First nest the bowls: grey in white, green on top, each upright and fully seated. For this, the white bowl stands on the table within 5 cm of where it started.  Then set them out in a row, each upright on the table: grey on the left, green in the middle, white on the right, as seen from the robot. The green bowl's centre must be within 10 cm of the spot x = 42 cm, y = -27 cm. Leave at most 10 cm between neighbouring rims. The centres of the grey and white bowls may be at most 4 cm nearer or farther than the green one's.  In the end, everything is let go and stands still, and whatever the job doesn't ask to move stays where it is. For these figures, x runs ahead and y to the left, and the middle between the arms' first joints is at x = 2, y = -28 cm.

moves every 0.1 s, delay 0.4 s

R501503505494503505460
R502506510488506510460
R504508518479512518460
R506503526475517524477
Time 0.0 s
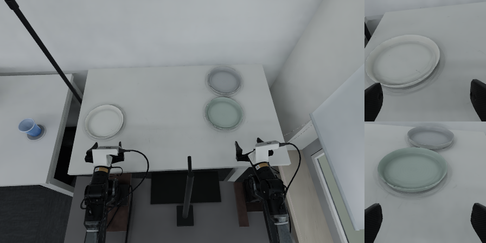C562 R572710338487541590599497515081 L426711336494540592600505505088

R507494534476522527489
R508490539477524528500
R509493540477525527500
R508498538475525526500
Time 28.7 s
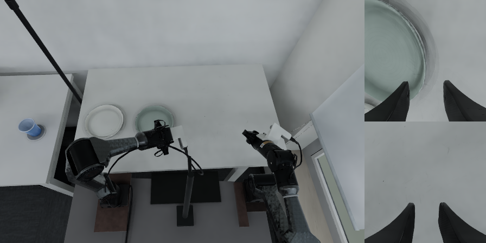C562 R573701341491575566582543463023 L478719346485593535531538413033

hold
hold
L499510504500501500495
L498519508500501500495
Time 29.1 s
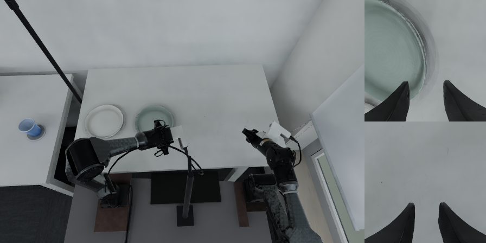C562 R573701342491575566582543462023 L478719346485593535531538413033

L497530512
L495539514
L494538512
L495532510
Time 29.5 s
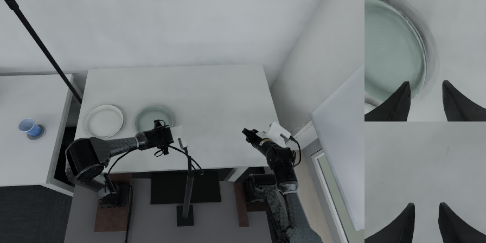C562 R573701342490575566582544462023 L479720346486592536530538413029

L496524507
L496519505
L496513502
L495510499
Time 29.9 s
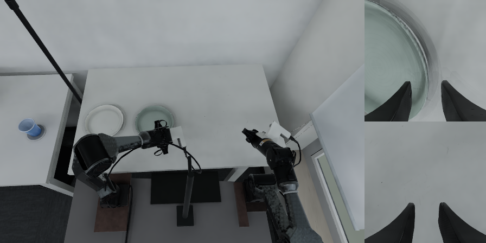C562 R573701342491575566582543462023 L478729351486592536529539413029

L495508498
L495508498
L496508498
L496507498
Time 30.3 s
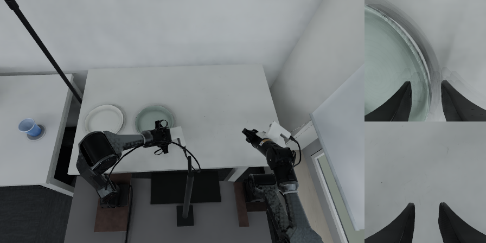C562 R573701342491575566582543462023 L478732352487592537529539413029

L496506498
L498504499
L499502499
hold
hold
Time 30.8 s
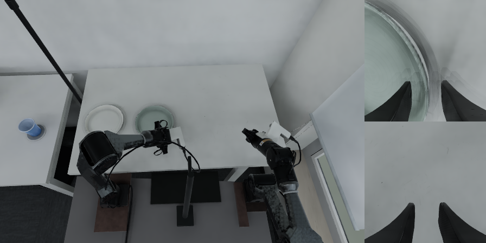C562 R573701342491575566582543462023 L477733352486592536529538412029

L500500500500499500472
L500500500500499500472
L500500500500499500486
hold
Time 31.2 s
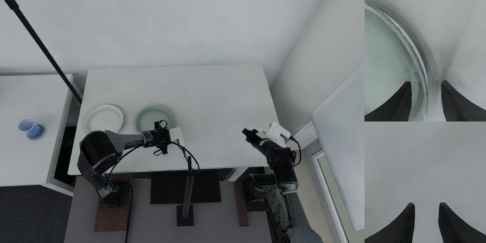C562 R573701342491575566582543462023 L477734352486592536529538412029

hold
hold
L500496500
L500493500
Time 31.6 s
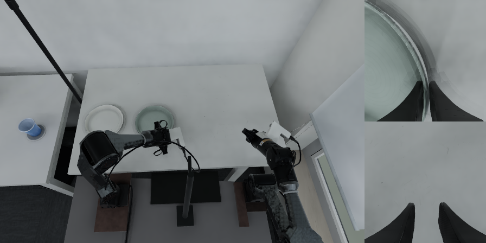C562 R573701342491575566582543462023 L477734352486592535530538413005

L500484500
L500476500
L500469501
L502464503
L504470504502501498496
L504479504502501498496
L503486504502501498496
L503488504503501498496
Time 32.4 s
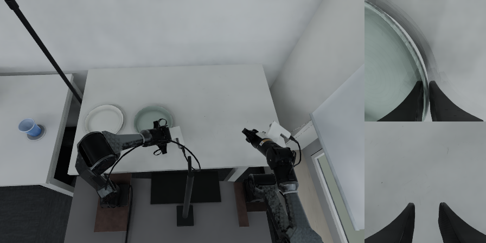C562 R573701342491575566582543462023 L476728351484593533530537412005

L503488504503501498496
L503488505503501498496
L503490504503501499496
L503493503
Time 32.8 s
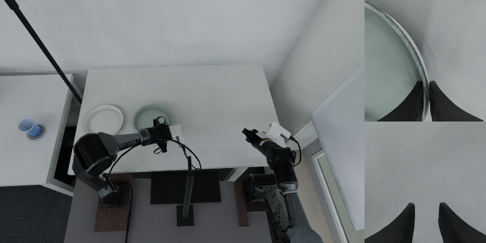C562 R573701342491575566582543462023 L476727351484593533530536412005

L501496503
L500498502
hold
hold
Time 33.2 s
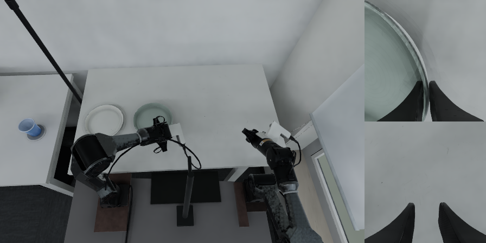C562 R573701342491575566582543462023 L477724351485593534531537413005

hold
hold
hold
L491494503500496500496
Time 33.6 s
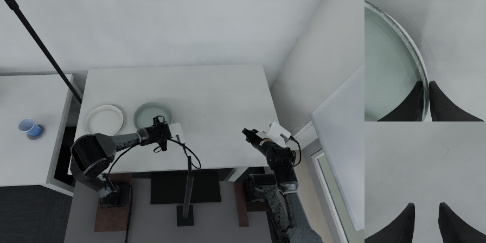C562 R573701342491575566582543462023 L476724352485592535530538413005

L481488505500492500496
L465482509499486500496
L452478511499480500496
L444482512498477500496
L441487511498476500496
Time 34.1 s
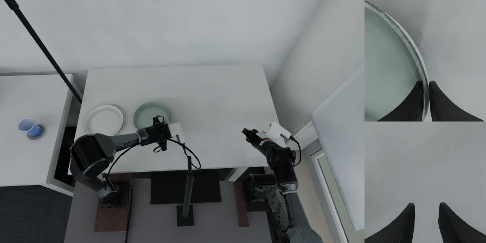C562 R573701342491575566582543462023 L475722353484592536532539414005

L441496512498476500496
L442503512498476499496
L442513511498476499496
L443521510498477500496
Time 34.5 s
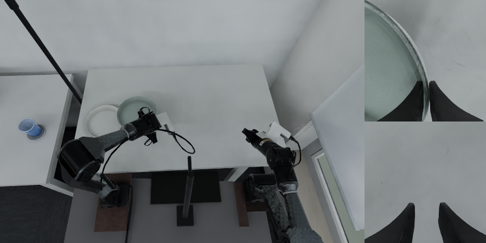C562 R573701342491575566582543462023 L458715357476592531552539424005

L452525508498480500496
L462527508499484499496
L473525507499489500496
L481521505499493500496
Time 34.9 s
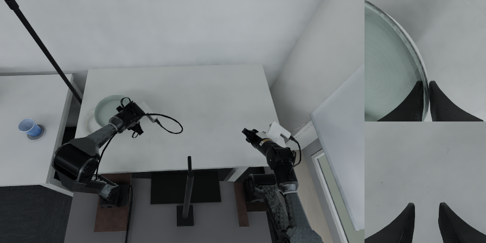C562 R573701342491575566582543462023 L438715361469592523571539442005

L490516502498496500496
L495512501
L498510499
L499509499
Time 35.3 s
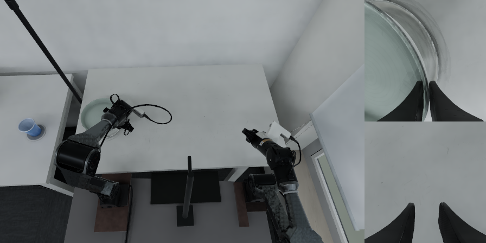C562 R573701342491575566582543462023 L428720363466592519580539454005

L500509499
L500509499
L499508499
L499505498
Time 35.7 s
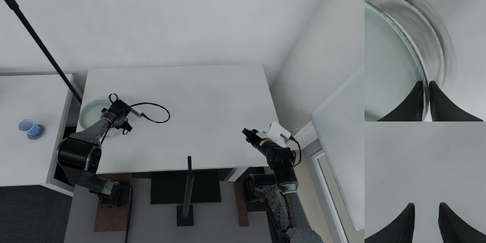C562 R573701342491575566582543462023 L427721363465592518580539455005

L499503499
hold
hold
hold
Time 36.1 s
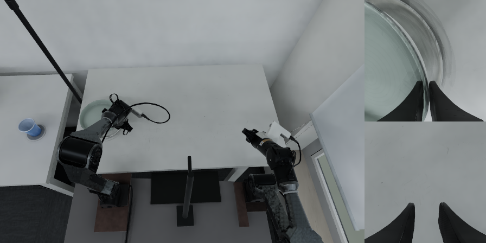C562 R573701342491575566582543462023 L427723363466592517580538454005

hold
L501503500
L502505500
L502508500
L503508501
L503508501
L502508501
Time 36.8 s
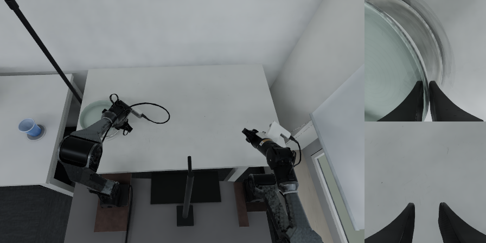C562 R573701342491575566582543462023 L427724363466593516581538455005

L502508501
L502509500
L502509500
L502507500
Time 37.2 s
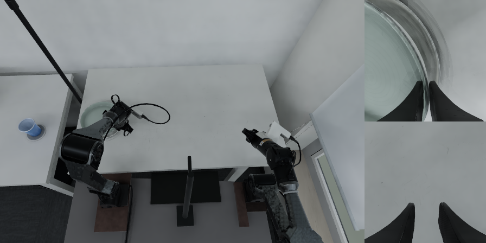C562 R573701342491575566582543462023 L426727363466593516581538456005

L502505500
L502504499
L502505499
L502505499
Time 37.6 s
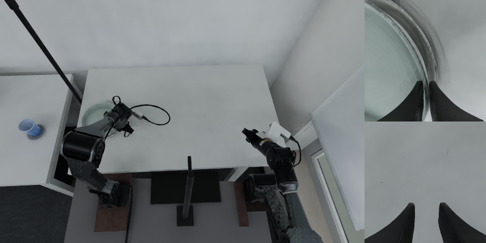C562 R573701342491575566582543462023 L427730364466593516581538456005

L500500500
L500500500500500500496
hold
hold
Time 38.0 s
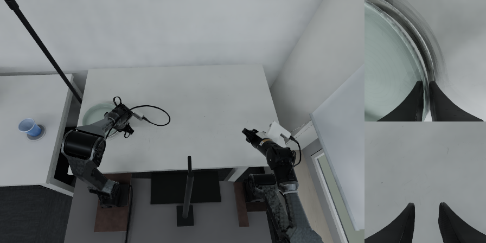C562 R573701342491575566582543462023 L427731364466592517581538456005

L501500500500500500514
L501500499500500500509
L501501499500500500506
L501502498
L501501498
L501501498
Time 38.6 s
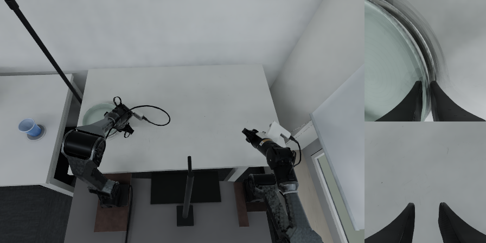C562 R573701342491575566582543462023 L426730365465592518581539456014

L502495497
L504489496
L507479494
L510469493
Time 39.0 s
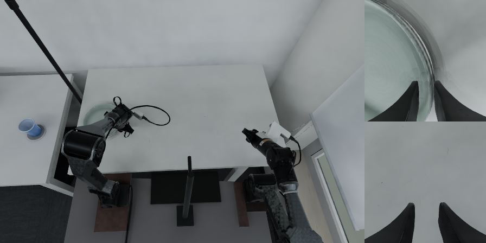C562 R573701342491575566582543462023 L426730365466592518581539456014

L512468493499501500500
L513472491499503500500
L511479491499503500500
L510483492
L506488495
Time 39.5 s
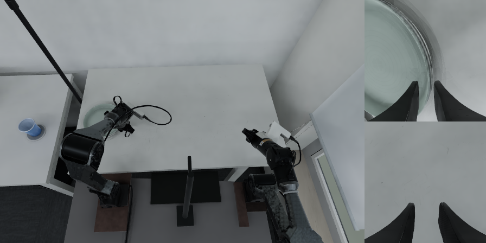C562 R573701342491575566582543462023 L429724363465592518581539456014

L504491498
L502494499
L502495500
L502495500
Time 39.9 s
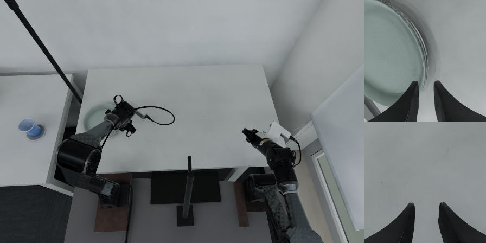C562 R573701342491575566582543462023 L432719360465592517580539454014

L502495500
L502495500
L501497501
hold
hold
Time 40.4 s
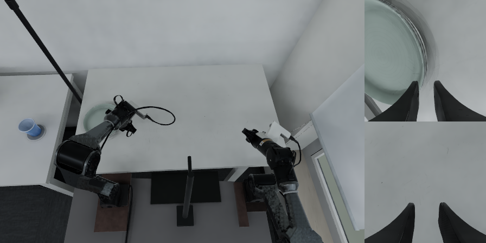C562 R573701342491575566582543462023 L432718360465592518580539454014

hold
hold
L496510501499500500486
L492519503499500500486
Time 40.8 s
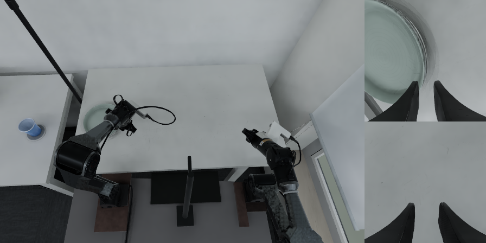C562 R573701342491575566582543462023 L432718360466592518580539453014

L491524504
L490528504
L491523504
L492518503
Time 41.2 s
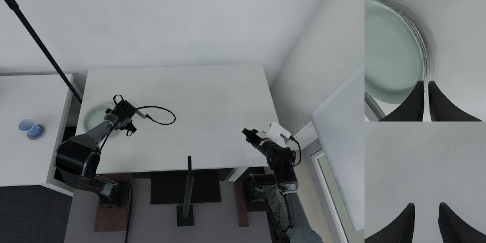C562 R573701342491575566582543462023 L432718360466592517580538454000

L494513502
L495509500
L496507499
L496507499
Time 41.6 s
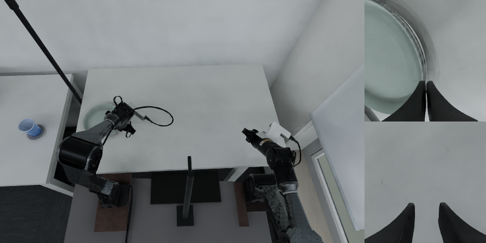C562 R573701342491575566582543462023 L430724362466593517580538453000

L496507499
L496507499
L497505499
L499503499
